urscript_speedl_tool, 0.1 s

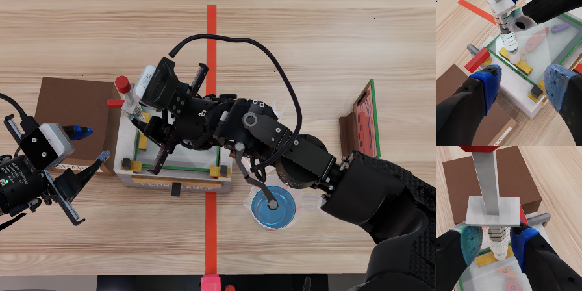R -119 676 262, -78 52 34, 40 0 92, 21. L -167 654 203, 66 49 57, 59 13 -80, 34. Camera 896, 0 96 29, 100 0 0

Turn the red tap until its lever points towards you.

speedl(in_tool([0.007, -0.008, -0.069, 0.00, 0.00, 0.00]), a=5) # right
rq_move(158) # right
speedl(in_tool([-0.026, -0.080, 0.083, -0.20, -0.42, -0.49]), a=5) # left
rq_move(217) # left
